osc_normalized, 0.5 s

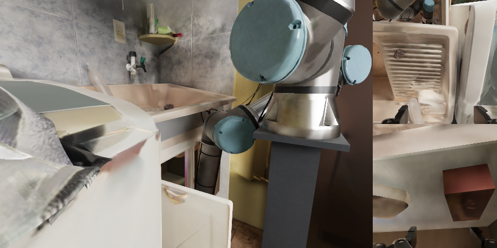R 508 185 62, 85 -12 -52, 16 99 3, 73. L 374 270 964, 45 0 -89, -1 100 0, 88. Camera -3 688 660, 53 -82 -20, -84 -54 0

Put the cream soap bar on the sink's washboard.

[-0.003, -0.098, 0.010, 0.003, -0.032, -0.120, -0.79, 0.000, 0.000, 0.000, 0.000, 0.000, 0.000, -1.00]
